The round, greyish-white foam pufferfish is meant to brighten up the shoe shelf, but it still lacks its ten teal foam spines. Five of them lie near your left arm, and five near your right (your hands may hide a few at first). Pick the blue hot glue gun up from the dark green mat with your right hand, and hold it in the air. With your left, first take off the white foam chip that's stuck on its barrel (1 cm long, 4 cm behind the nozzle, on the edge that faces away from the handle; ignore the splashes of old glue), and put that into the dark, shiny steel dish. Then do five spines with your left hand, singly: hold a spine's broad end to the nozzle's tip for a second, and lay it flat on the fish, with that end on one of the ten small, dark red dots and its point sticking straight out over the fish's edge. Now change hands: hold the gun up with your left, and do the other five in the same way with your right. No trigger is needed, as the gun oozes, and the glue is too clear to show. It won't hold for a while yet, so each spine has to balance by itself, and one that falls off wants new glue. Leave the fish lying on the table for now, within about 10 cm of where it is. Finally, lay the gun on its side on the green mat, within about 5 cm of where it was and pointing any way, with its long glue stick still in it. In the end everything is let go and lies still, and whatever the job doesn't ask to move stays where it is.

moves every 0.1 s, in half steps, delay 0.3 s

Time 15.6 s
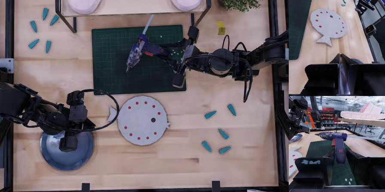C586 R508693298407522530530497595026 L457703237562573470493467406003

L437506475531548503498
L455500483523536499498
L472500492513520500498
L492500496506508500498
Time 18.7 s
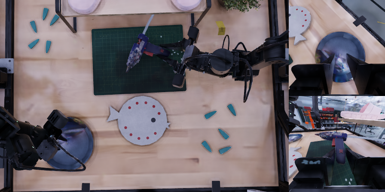C586 R508693298407522530530497595026 L436700226541586470441500419027

L523506549500472506500
L532508575499456508500
L534510597499444511500
L530510616497434513500
L520512632499424514500
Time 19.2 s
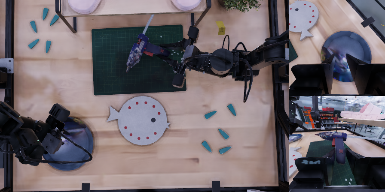C586 R508693298407522530530497595026 L440701233543587476453499412027

L508512640496418514500
L492512645496412514500
L475512644495410512500
L458512637495410512500
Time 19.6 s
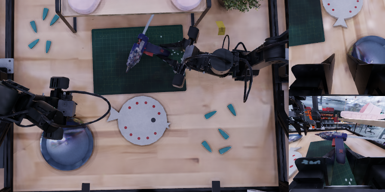C586 R508693298407522530530497595026 L445703253542590493492496400027

L445512627493412511500
L435510612495416509500
L431506595496420508500
L430506575496428508500
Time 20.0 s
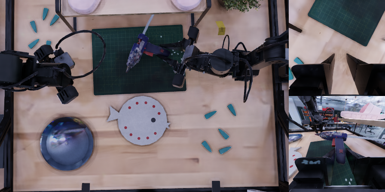C586 R508693298407522530530497595026 L440705284530594516559495419027

L434506558495438507500
L442504543497448505500
L456504529497462503500
L473502518498478501500
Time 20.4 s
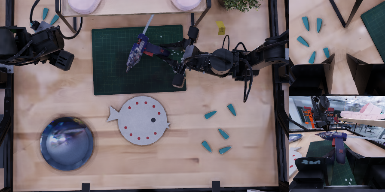C586 R508693298407522530530497595026 L427706302513596525592498461027

L490502506500492500500
hold
hold
hold
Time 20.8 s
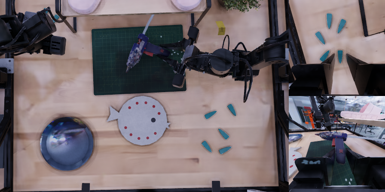C586 R508693298407522530530497595026 L419707307505597525599499483027

hold
L498508501
L498518501
L501520502
L501520502500502500500
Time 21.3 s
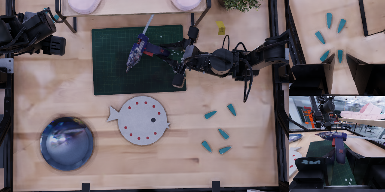C586 R508693298407522530530497595026 L419707307505597526599499483027

L500518500
L500514500
L500506500500502500483
L499504498498502501483
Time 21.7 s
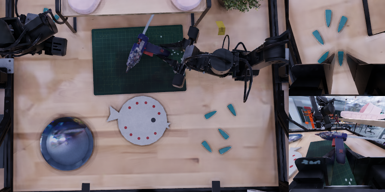C586 R508693298407522530530497595026 L419711307505596526599499483027

L500500500500500500489
L500500500500500500500
hold
hold
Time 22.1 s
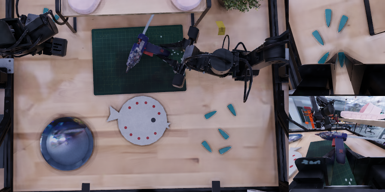C586 R508693298407522530530497595026 L419711308505596526598500482015

L502502499500500500505
L499490498
L499476498
L500470497
L500468497
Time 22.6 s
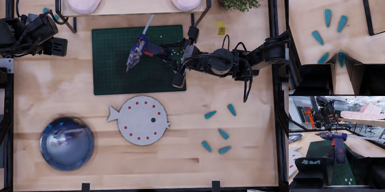C586 R508693298407522530530497595026 L419711307505596526598500482015

L503480500
L500494500
hold
hold
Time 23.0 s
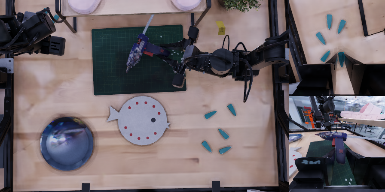C586 R508693298407522530530497595026 L419706307505596526598500482015

hold
L520486483493504498500
L557458444479510494500
L578436406468514493500
L559444411473510496500
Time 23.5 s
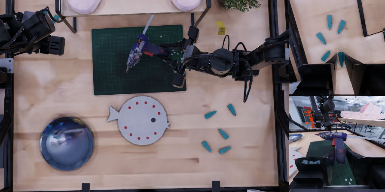C586 R508693298407522530530497595026 L420705307505596526598499481015

L525472455486504499500
L504494492
hold
hold
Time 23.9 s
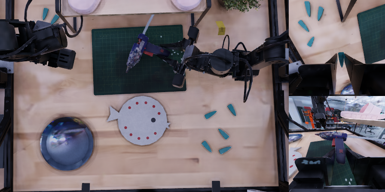C586 R508693298407522530530497595026 L431695292510599509597493476015

hold
L507498499501502502500
L530488501504506499500
L560476500509512498500
L587470498513518500500
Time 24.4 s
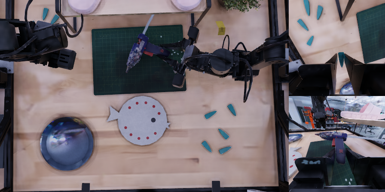C586 R508692298407522530530497595026 L432695292509599508597493476015

L610468491516522497500
L624470480517524496500
L629476467517526496500
L627482456517524496500
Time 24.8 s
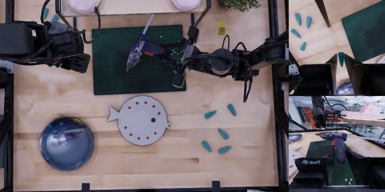C586 R508692298407522530530497595026 L445691291511598513594494466015

L617490449516522494500
L598496449513520494500
L572500458510514497500
L545502473506508498500
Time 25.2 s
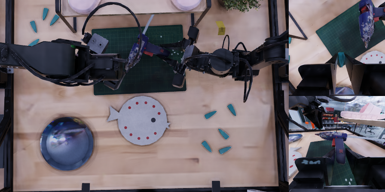C586 R508692298407522530530497595026 L470687284517596522586497449015

L517502489
hold
hold
hold
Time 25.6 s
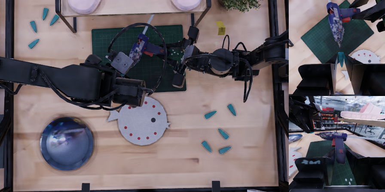C586 R508692298407522530530497595026 L483688276522594526581498441015

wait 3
L501502502
L504502505
L504502507500500503500
L505502506
L505504506
L504502505
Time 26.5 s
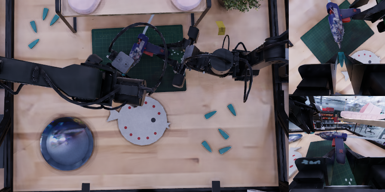C586 R508693298407522530530497595026 L483688277521594527581498442015

L504500505
L505498506
L505498506
L505498506
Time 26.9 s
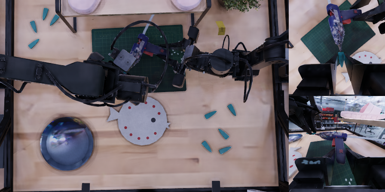C586 R508693298407522530530497595026 L484688278520594526581499442015

L503500503
hold
hold
hold
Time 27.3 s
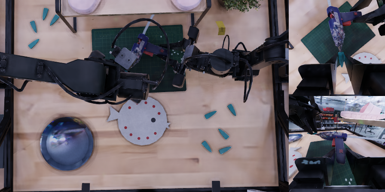C586 R508693298407522530530497595026 L484688279520594526581499442015

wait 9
L502500499501504502500
L503502497501510504500
L502506493500516506500
L504508492500522506500
L504512492499526508500
L504512489501532510500
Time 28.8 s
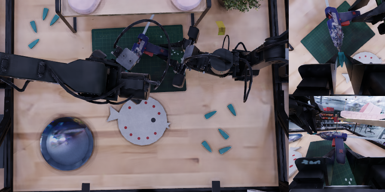C586 R508693298407522530530497595026 L485689279520594526579500438015

L504512489501536510500
L505514488499540511500
L507516486499542511500
L506516485499546511500
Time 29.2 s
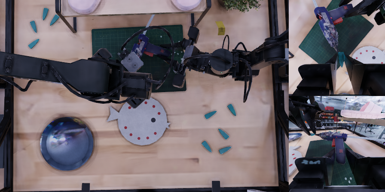C586 R508693298407523530530496595026 L486690278520596521565504424015

L507512486501548510500
R502504499 L507514484501550510500
L507514484499552508500
L506514482496554508500
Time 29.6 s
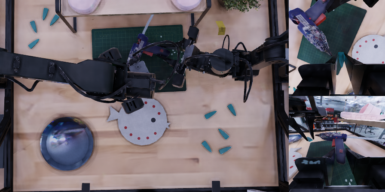C586 R508692298407521530530497595026 L487693275518597515543506410015

L507516484498556507500
L507516484497556505500
L507516484498556504500
L509514482497556503500
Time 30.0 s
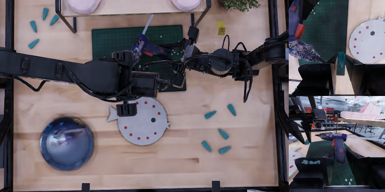C586 R508692298407521530530497595026 L488696271516599506504505400015

L507514481497556503500
L507512484496556501500
L507514484497554500500
L506514485497552497500
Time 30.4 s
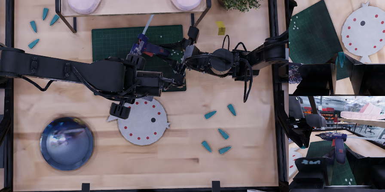C586 R508692298407521530530497595026 L489699269514599498470503405015

L506512485497550497500
L506510485496548495500
L507508486496544495500
L505508488496542495500
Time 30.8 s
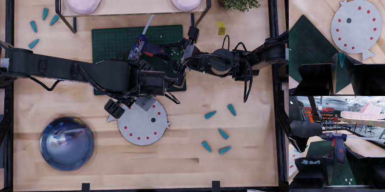C586 R508692298407521530530497595026 L491702265512599488434499425015

L505508488496538495500
L502508490497534497500
L502506490499530496500
L502506493499524496500
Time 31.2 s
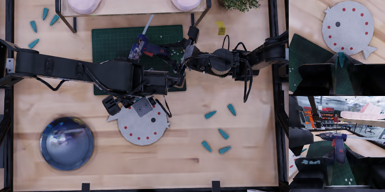C586 R508692298407521530530497595026 L492704262511598481414499448015

L502504496497518497500
L502504496497514497500
L503502497499508498500
hold
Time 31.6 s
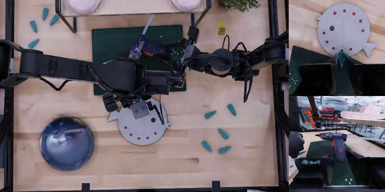C586 R508692298407521530530497595026 L493705260510597477406501465015

hold
hold
hold
hold
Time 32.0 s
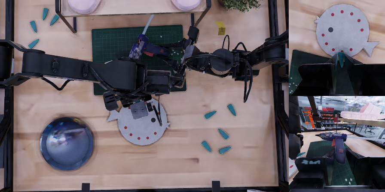C586 R508692298407521530530497595026 L493705260509596476405502470015

L496508498
L492514496
L493512498
L497510500
L500512500
L502510499
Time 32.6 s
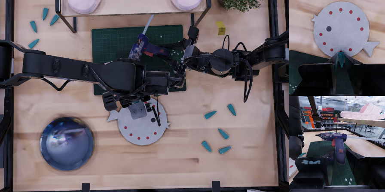C586 R508692298407521530530497595026 L492707260509597476405501470015

L500506500501502502514
L501500502500500500507
hold
hold
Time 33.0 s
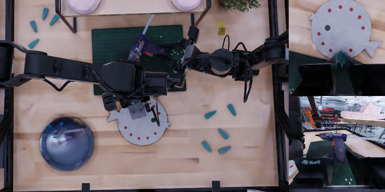C586 R508692298407521530530497595026 L492709260509597476405501470016

hold
hold
hold
L499490498
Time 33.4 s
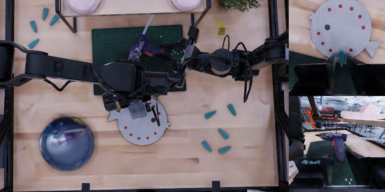C586 R508692298407521530530497595026 L492709260509597476405501470022

L499482498
L500472500500502500506
L500468500500500500506
L498474501
L499486498
hold
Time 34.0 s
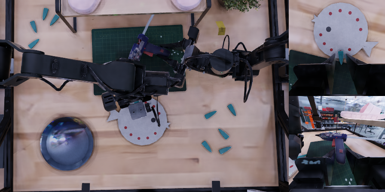C586 R508692298407521530530497595026 L492705260509597476405501470025

hold
hold
hold
L498496504
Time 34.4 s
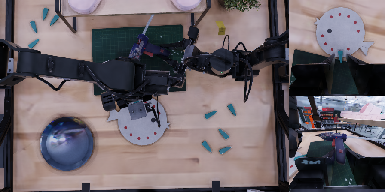C586 R508692298407521530530497595026 L492703260509597476405501470027

L491488511498490501500
L480478522496478501500
L467468533493466501500
L455460540493458501500
L444456545490450501500
L432458549487442500500
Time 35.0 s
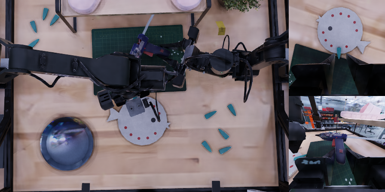C586 R508692298407521530530497595026 L489699263511596475408500461027

L420460551484436500500
L414466546483432501500
L405474543480430501500
L402486535478428502500
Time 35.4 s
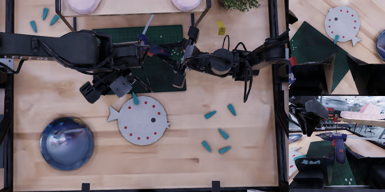C586 R508692298407521530530497595026 L480691271519595474424497435027

L398498528477428501500
L403510521476430499500
L408518515476432499500
L416526508477434498500
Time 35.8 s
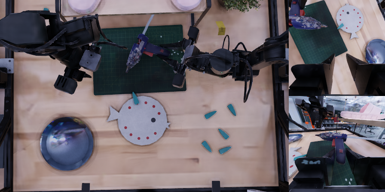C586 R508692298407521530530497595026 L461685279530592475464487408027

L424536503477438498500
L436542502477444498500
L448542500479450497500
L456540498482458497500
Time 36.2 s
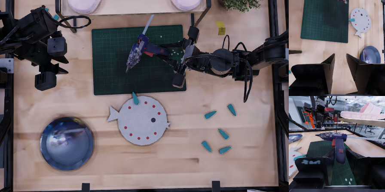C586 R508692298407521530530497595026 L441688283543588479516470406027

L467534499485466497500
L479526500490474498500
L489516499493486498500
L496506501
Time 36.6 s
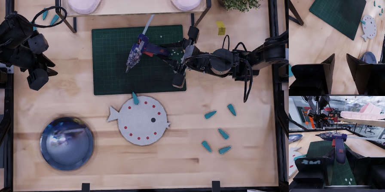C586 R508692298407521530530497595026 L431696283551584484545458421027

L497502500
hold
hold
hold
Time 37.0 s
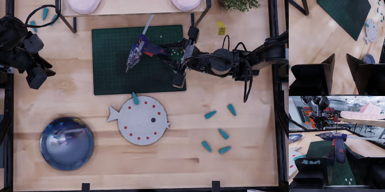C586 R508692298407521530530497595026 L429698283553583485551454427027

hold
L503504513504498502500
L513506547517494501500
L518512590529488504500
L514516629540482508500
L502520652544480512500
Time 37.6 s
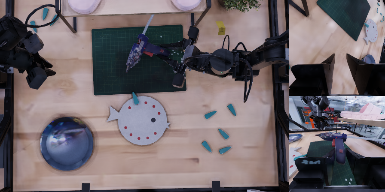C586 R508692298407521530530497595026 L429698284554583488551456426027

L482526656544480518500
L469528644538480520500
L463526612528484521500
L473516570517490514500
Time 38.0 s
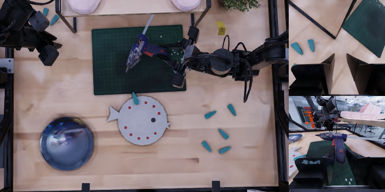C586 R508692298407521530530497595026 L430703310547587516563480425027

L488506529507496505500
L500502506
hold
hold
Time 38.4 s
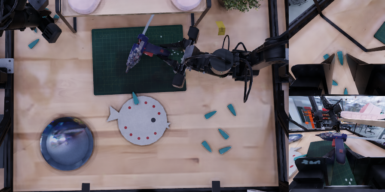C586 R508692298407521530530497595026 L425707329535587535570500429027

hold
hold
hold
hold
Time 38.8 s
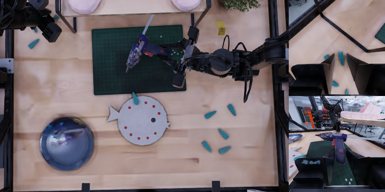C586 R508692298407521530530497595026 L425707329535587535570500429027

L500512500
L502524499
L502528499
L502514499500500500482
L502504499500500500482
L500504497498500501490
L499504498
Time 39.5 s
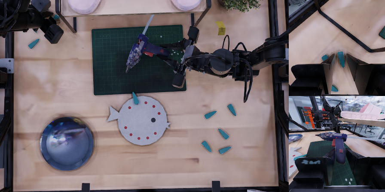C586 R508692298407521530530497595026 L425711329536587535570500429027

hold
L497504497498500501495
L497490497500500500504
L497476497
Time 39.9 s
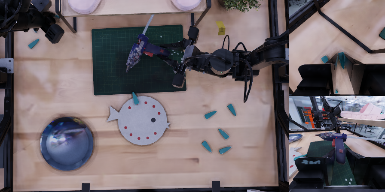C586 R508692298407521530530497595026 L426711329536586536570500429014

L500470500
L501468502
L501476502
L499480493500504500500
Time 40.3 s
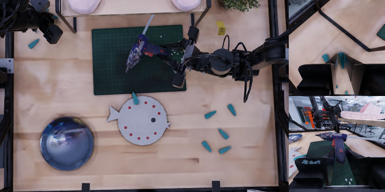C586 R508692298407521530530497595026 L425709328535587535570500429014

L500478484500508500500
L499478480500510500500
L499476480500510500500
L499476480500510500500
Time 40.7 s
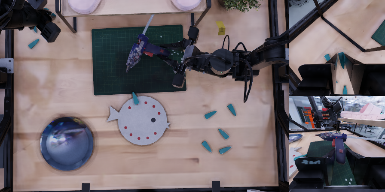C586 R508692298407521530530497595026 L425704328536587535570500428014

L500474482500510500500
L500476482500512500500
L500476482500512500500
L500476482500512500500
